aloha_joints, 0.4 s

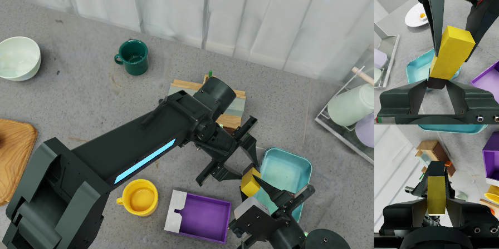R joints 16 98 23 55 -20 -46, 360 -88 187, 73 58 -36, -67 50 -55, 32. L joints -27 140 107 -39 45 -84, 406 -87 130, -16 -72 -67, -81 48 -33, 35. Camera 210 0 780, 38 9 -92, 24 -97 0
[-0.468, 2.449, 1.865, -0.677, 0.784, -1.459, 0.40, 0.274, 1.704, 0.402, 0.953, -0.356, -0.802, 0.37]

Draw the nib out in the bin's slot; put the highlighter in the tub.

[-0.518, 2.454, 1.875, -0.563, 0.588, -1.669, 0.00, 0.285, 1.654, 0.405, 0.777, -0.457, -0.850, 0.00]
